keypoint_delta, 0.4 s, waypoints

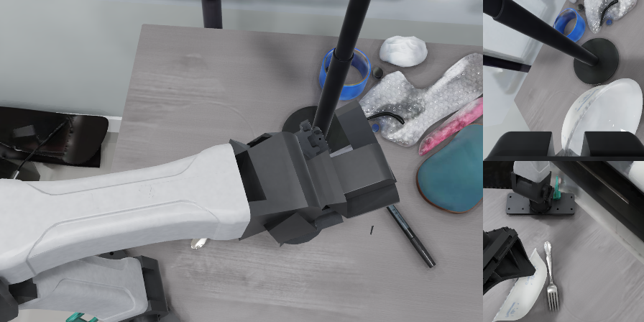R 18 619 268, 4 72 69, 48 59 -65, 3. Camera 791, 0 92 40, 100 0 0

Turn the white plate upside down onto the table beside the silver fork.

R564525455507415549492421565
